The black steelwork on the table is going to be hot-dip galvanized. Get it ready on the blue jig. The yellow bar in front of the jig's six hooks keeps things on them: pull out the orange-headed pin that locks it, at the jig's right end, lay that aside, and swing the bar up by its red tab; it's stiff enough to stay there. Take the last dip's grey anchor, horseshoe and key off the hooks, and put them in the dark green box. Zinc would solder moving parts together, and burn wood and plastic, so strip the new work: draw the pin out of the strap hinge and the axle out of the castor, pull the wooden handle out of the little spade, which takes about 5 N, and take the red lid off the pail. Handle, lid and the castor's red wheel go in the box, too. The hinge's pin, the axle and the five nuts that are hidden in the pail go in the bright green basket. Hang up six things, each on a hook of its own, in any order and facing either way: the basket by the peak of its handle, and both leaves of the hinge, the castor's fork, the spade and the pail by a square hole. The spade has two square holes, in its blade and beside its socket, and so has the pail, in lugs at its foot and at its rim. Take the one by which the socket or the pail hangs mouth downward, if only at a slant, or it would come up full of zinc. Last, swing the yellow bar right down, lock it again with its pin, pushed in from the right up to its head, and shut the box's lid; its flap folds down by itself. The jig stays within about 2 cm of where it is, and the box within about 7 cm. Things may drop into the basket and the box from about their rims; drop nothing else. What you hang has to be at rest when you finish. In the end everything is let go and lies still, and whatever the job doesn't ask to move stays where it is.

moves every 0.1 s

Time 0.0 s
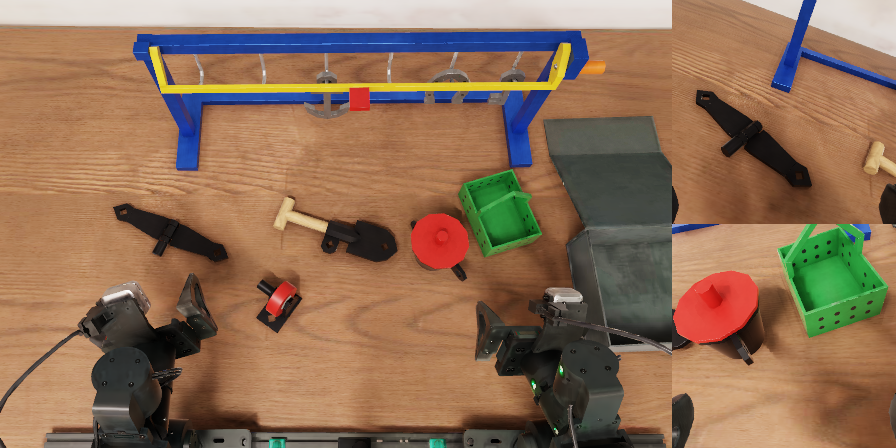C570 R563697288485554583598519505096 L442686292489538592594474522095

R503497505501498497460 L506498505501501501460
R506495510502495495460 L512497510503502502460
R512487523505487486471 L524497522505503505460
R513480533508478479489 L530501531505502507460
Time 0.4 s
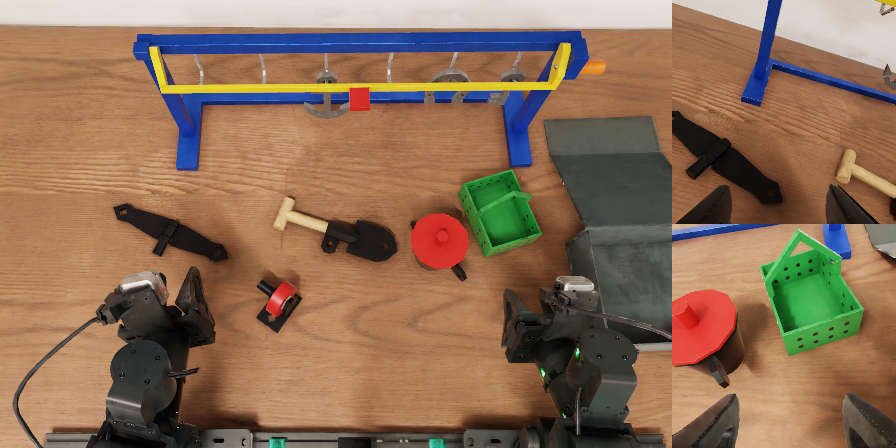C570 R569695293490553584599512504049 L451682297497531595596474511035

R514472541511470471495 L536504538506501510463
R513461546516464466500 L538506541506499512482
R514455550519462462500 L541509542506499513500
R515455550521463460500 L542510543505500515500
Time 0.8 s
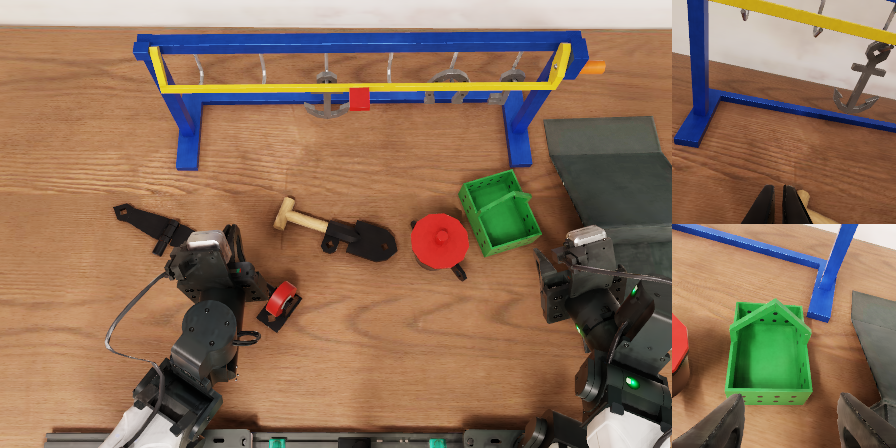C570 R576688306485549586595485526046 L466681311502520598597478503004

R517455550523465458500 L545504545507502515500
R519456550524467458500 L551491549510504512500
R519456549525470457500 L556486551512505510500
R520456549525472457500 L557487551512505510500
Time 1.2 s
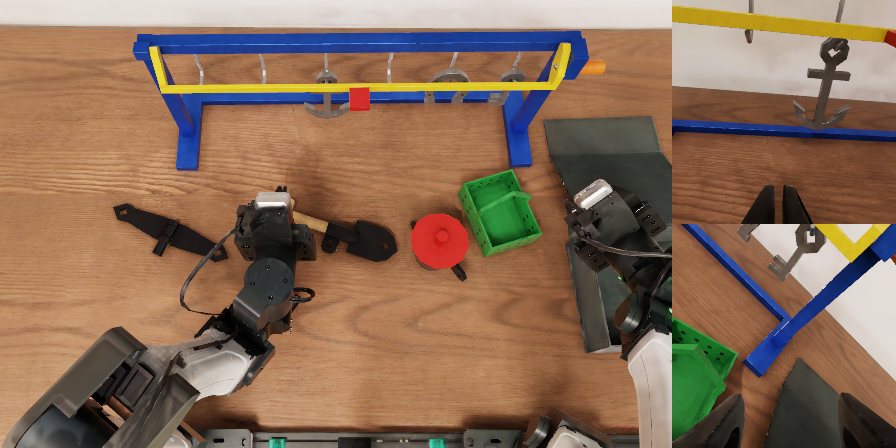C570 R585678323476540588570445545046 L482684326505512599599489497004

R521458548525475456500 L555488548512505509500
R523459548526476456500 L553488545512505507500
R522462544525479458500 L545489537510504506500
R520465541524481460500 L539490530508504505500
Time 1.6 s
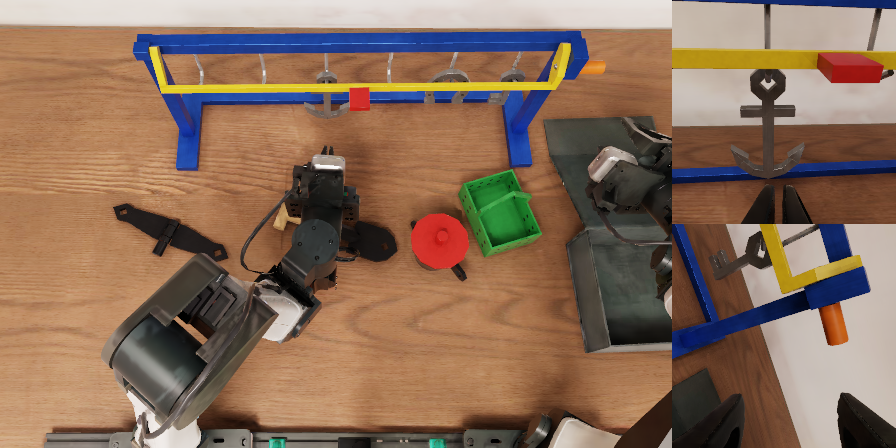C570 R594666341470530590525411538046 L500683343509502600600497491004

R508476539519486470500 L529489522506503503500
R498485538513489479500 L524489517506503502500
R492494530507493489500 L517491510504503501500
R490496524505496493500 L513494505503503501500
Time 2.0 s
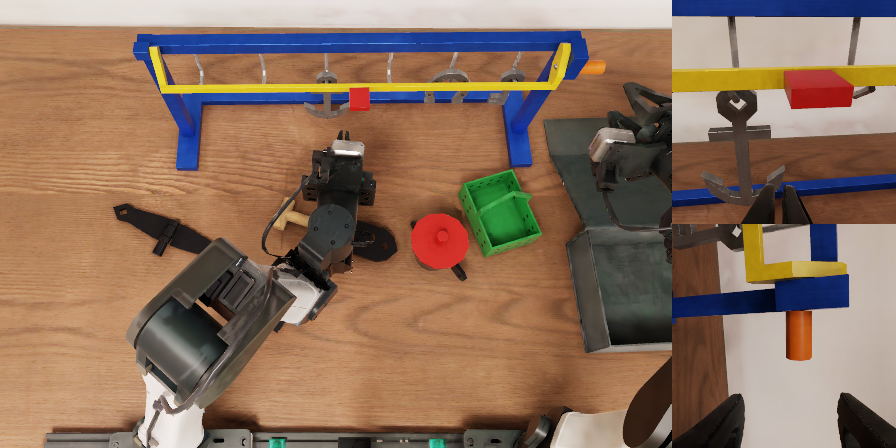C570 R595664351466526590503404529046 L504682347509498600600499491004

R495494515504498496500 L511494503503503500500
R499493510503500497500 L511494503503503500500
R500492508503500498500 L511493503502503500500
R500492508503500498500 L510493502502503500500
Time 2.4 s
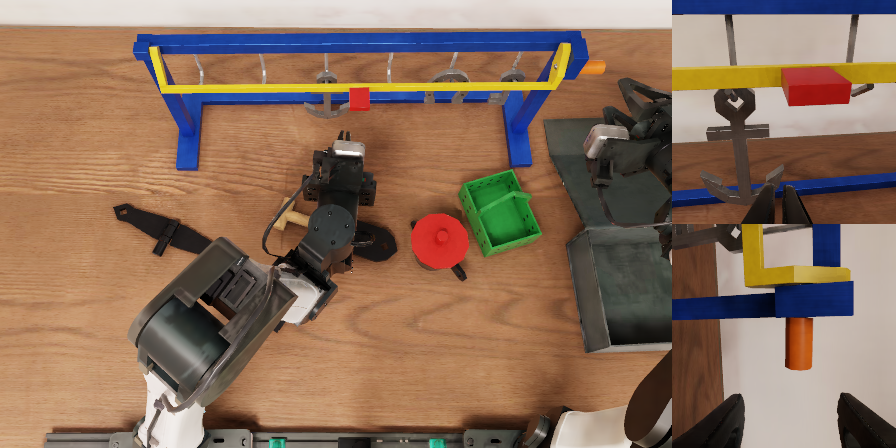C570 R594664352466526590502404528046 L504682347510498600600500490004

R500492507502500498500 L510492502503503500500
R499492507 L510492502503502500500
R499492507502499498500 L509492502503502500500
R499493507 L509492502503502499500
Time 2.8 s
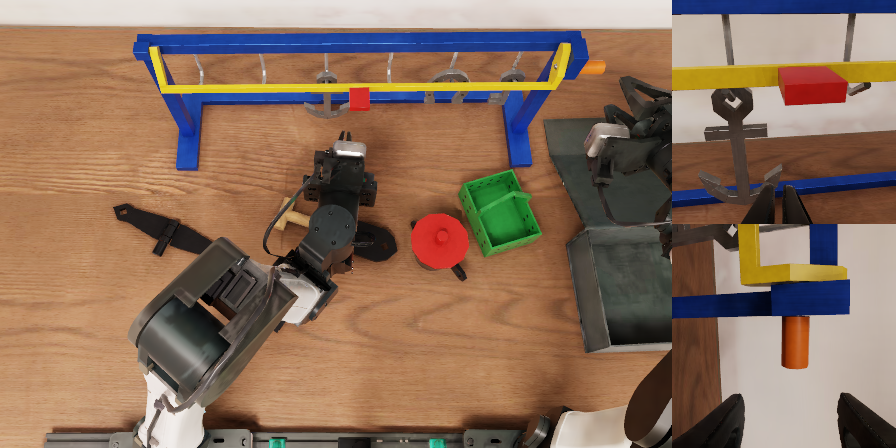C570 R594663353466525591501404527046 L505682347510499599599500490004

R499494506 L509492503502502499500
R498495506 L509493503502502499500
R498495506 L509492503502502499500
R499495506 L508492503503502499500
R499495506 L508492503503502499500
R498495506 L509492503502502499500
R498495506 L509493503502502499500
R498495506 L508492503502502499500
R499495506 L509492502503502499500
R499495506 L508492502503502499500
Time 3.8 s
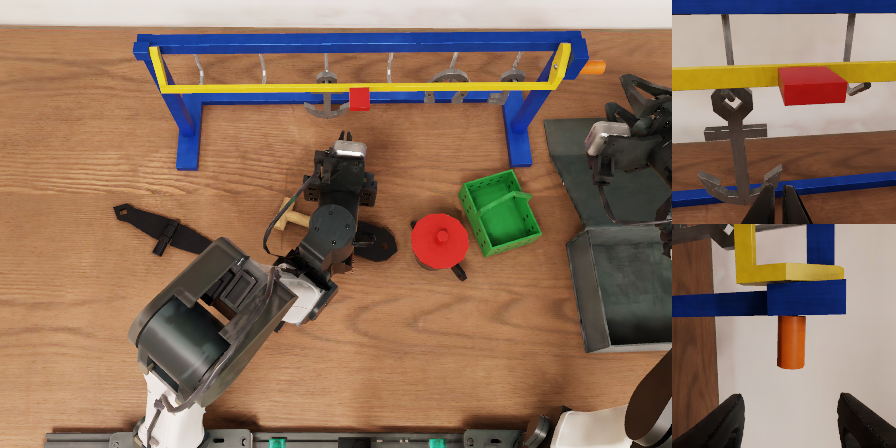C570 R594663353466525591501404527046 L505682347510499599599500490004

R498496504 L508492503502502499500
R498497504 L508493503502502499500
R498497504 L509492503502502499500
R499497504 L508492502502502499500
R499497504 L508492503503502499500
R499497504 L508492503503502499500
R499497504 L508492502503502499500
R499497504 L508492502502502499500
R499496504 L508493503502502499500
R499496504 L508493503502502499500
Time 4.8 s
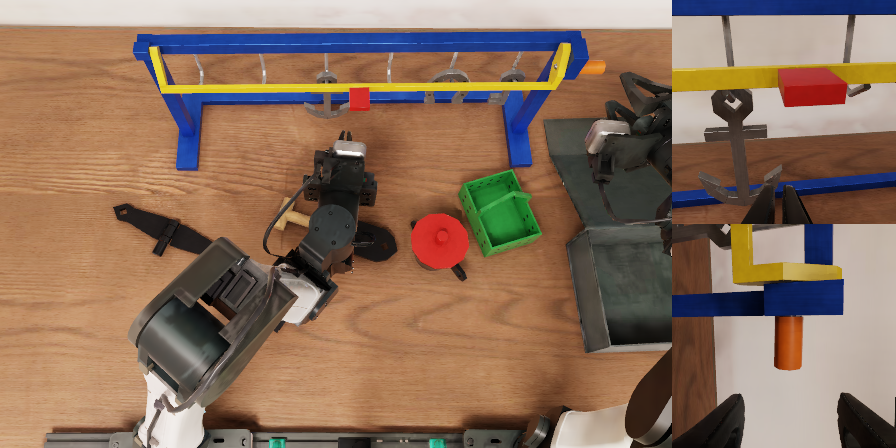C570 R594662354466525591500404526046 L505682347510498599599500490004

R499497502 L508493502502502499500
R499498502 L508493502502502499500
R499499502 L508493503502502499500
R497500506 L508493503502502499500
R495501510 L508493503502502499500
R492504518 L508493503502502499500
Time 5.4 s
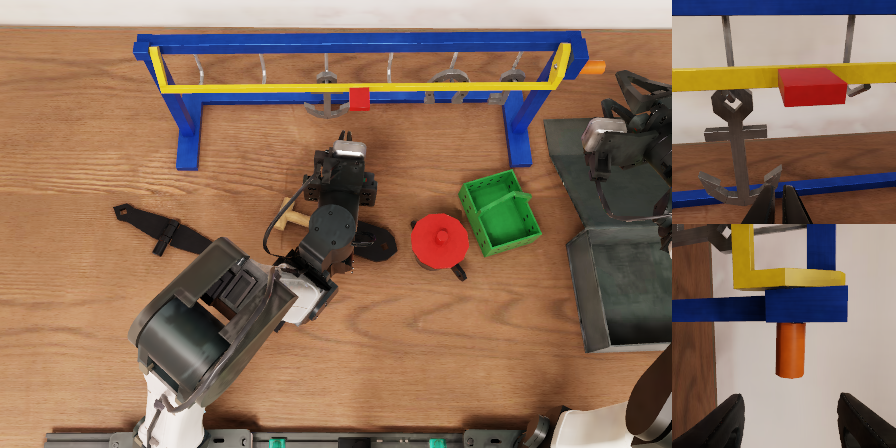C570 R593663355465525590500404527046 L505682348510498599599500490004

R491505524 L508493502502502499500
R492505526 L507494502
R493504524500503500500 L506497501
R496502519501503500500 L505498501
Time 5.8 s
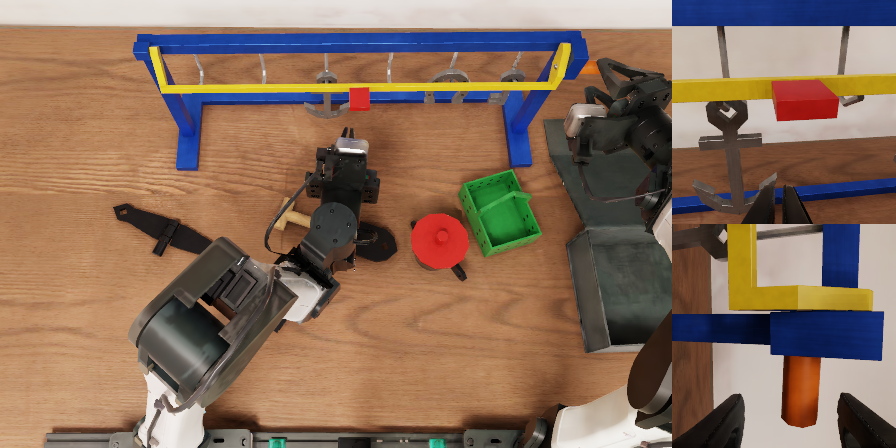C570 R589666362464526590498404527046 L506681348511497599599499489004

R498499515501503500500 L504498500
R501498510 L504499500
R501497506 L504499500
R501497504 L504499500
